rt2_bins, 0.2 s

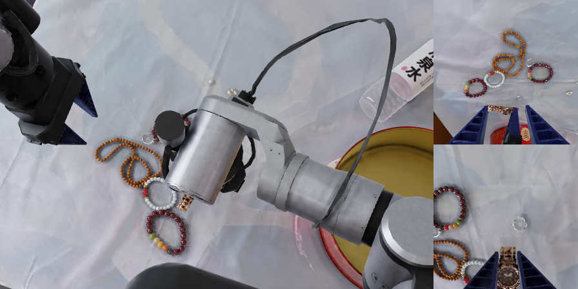R 369 83 62, 23 8 -97, -22 -97 -13, 22. L 348 263 166, 0 -30 -96, 100 1 0, 44. Camera 104 -22 1092, 29 9 -95, 31 -95 0

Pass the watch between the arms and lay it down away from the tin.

0 124 112 140 142 145 81 255 128 108 129 128 128 128 147
